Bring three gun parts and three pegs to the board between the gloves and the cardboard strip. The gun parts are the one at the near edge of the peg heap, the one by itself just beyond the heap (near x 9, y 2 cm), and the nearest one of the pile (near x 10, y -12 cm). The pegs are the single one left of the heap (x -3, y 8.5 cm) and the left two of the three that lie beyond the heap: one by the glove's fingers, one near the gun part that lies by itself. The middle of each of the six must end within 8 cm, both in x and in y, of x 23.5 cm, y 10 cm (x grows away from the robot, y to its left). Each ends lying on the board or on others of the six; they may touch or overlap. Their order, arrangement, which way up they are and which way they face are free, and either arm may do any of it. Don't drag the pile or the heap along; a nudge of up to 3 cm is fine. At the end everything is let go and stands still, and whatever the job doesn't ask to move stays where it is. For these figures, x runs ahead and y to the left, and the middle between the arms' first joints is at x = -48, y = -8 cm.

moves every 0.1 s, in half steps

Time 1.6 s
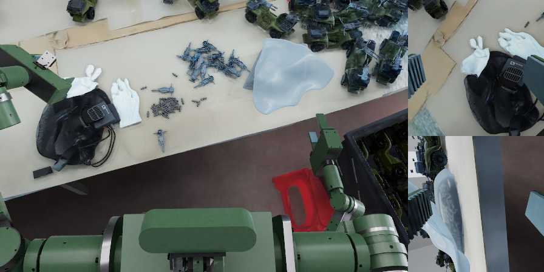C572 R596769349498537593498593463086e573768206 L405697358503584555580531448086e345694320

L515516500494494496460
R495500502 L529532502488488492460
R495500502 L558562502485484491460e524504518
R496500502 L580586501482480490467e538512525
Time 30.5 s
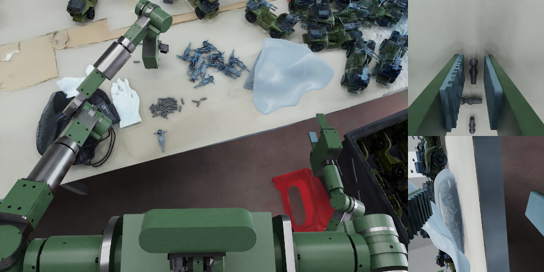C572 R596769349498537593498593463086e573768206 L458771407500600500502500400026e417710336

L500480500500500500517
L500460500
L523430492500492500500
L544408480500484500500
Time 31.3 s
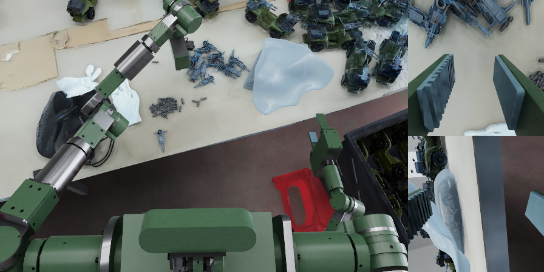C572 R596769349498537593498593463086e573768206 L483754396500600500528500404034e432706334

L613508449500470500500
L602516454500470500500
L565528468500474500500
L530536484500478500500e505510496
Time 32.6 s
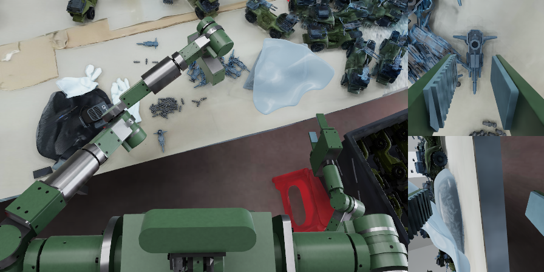C572 R596769349498537593498593463086e573768206 L504763389503600503552501414029e444707330

L539518524508500494500
L526524514506502495500
L508528503e486512502
L502522499e485506505
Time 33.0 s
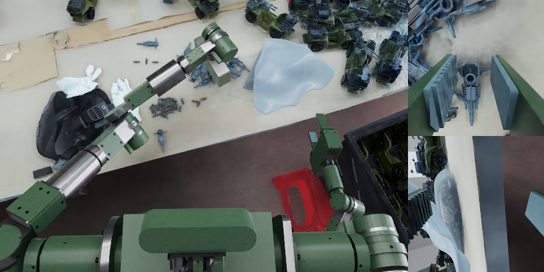C572 R596769349498537593498593463086e573768206 L509768391506600506551503414029e446707329

L498514501
L500508500
hold
hold
hold
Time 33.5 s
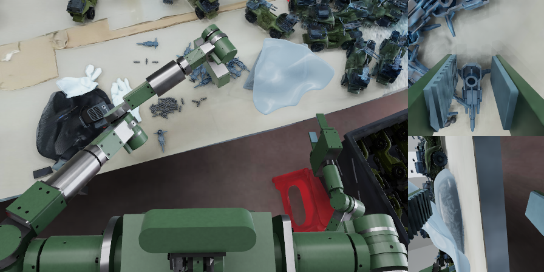C572 R596769349498537593498593463086e573768206 L509770391506600506551503414029e446707329

L500498500502500499471
L500500500502500499471
L498502501500500500485
L500500500500500500485
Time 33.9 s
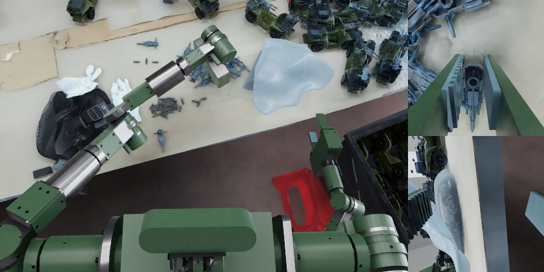C572 R596769349498537593498593463086e573768206 L509770391506600507551503414016e445708329

L500498500500500500485
L506494489
L513488476
L510456482
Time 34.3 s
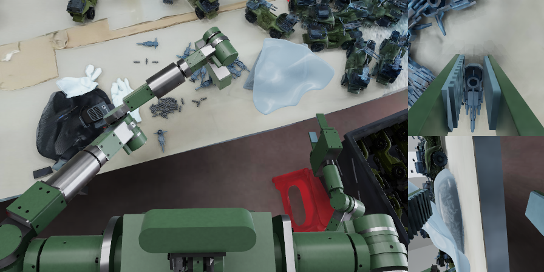C572 R596769349498537593498593463086e573768206 L510767388506600507551503414016e444708329

L503424492500502500490
L460432527503512501490
L416454558505520502490
L394478572506522504490
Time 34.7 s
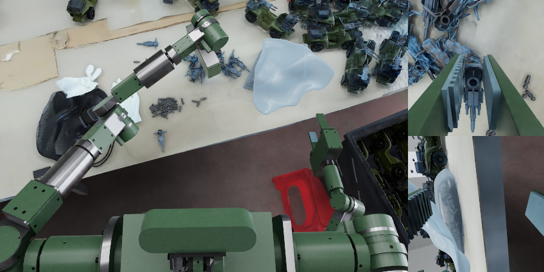C572 R596769349498537593498593463086e573768206 L499755395505599509540506409016e438703333

L389496575503526503490
L389500575503528503490
L390500576506528504490
L412526562506528504490
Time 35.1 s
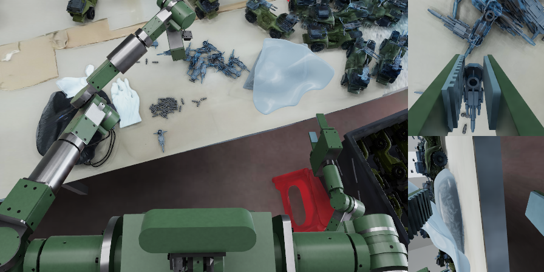C572 R596769349498537593498593463086e573768206 L477756411505599511519510402016e425701338

L431554547503528503490
L462558524503522503490
L487550506503516503490
L498536501501510502490
